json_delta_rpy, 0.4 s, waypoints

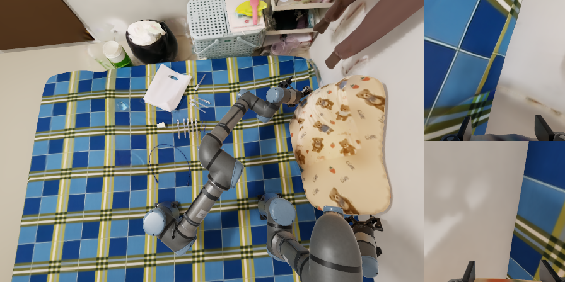R -58 -717 119, 47 -57 -68, -4 76 -65, 71. L 600 -565 117, 16 -79 -59, 32 -52 79, 71. Camera 153 -23 1144, 23 2 -97, -8 -100 -4

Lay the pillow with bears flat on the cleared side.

{"right": {"position": {"x": 5.8, "y": 8.2, "z": 27.4}, "rotation": {"roll": 0.9, "pitch": 0.2, "yaw": 2.8}, "grip": 0.80}, "left": {"position": {"x": -12.2, "y": 33.4, "z": 26.8}, "rotation": {"roll": 0.6, "pitch": 0.5, "yaw": 2.0}, "grip": 0.80}}
